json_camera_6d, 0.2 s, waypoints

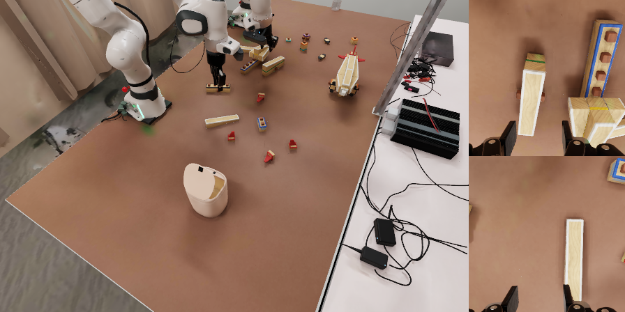R -70 -307 1113, 1 64 77, 36 72 -60, 49. L 168 -564 1327, 21 31 93, -82 -46 34, 50. Camera 848, -3 -62 -78
{"right": {"position": [-0.070, -0.307, 1.113], "rotation": [0.933, -0.283, 0.223, 0.360, 0.717, -0.596], "gripper": 0.049}, "left": {"position": [0.168, -0.564, 1.327], "rotation": [-0.534, 0.831, -0.153, -0.817, -0.463, 0.343], "gripper": 0.050}}

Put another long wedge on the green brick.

{"right": {"position": [-0.103, -0.247, 1.089], "rotation": [0.947, -0.269, 0.175, 0.320, 0.732, -0.602], "gripper": 0.050}, "left": {"position": [0.159, -0.525, 1.327], "rotation": [-0.484, 0.858, 0.171, -0.735, -0.504, 0.453], "gripper": 0.049}}
